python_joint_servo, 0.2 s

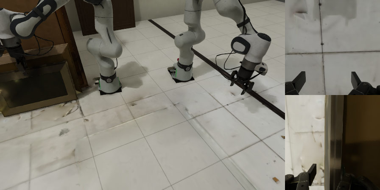R joints -37 -13 -46 -129 -9 119 5, 56 -803 282, 2 -1 -100, -99 -15 -2, 50. L joints 17 -7 2 -142 -3 134 -77, 431 458 181, 0 -3 -100, 99 15 0, 87. Camera 1116 -327 899, -73 18 -66, 24 97 0
right.servo_j([-0.644, -0.232, -0.796, -2.247, -0.164, 2.075, 0.083])
right.gripper.move(0.050)
left.servo_j([0.301, -0.117, 0.036, -2.476, -0.053, 2.347, -1.346])
left.gripper.move(0.087)

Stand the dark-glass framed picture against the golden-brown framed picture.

right.servo_j([-0.668, -0.204, -0.715, -2.232, -0.360, 2.025, 0.251])
left.gripper.move(0.088)
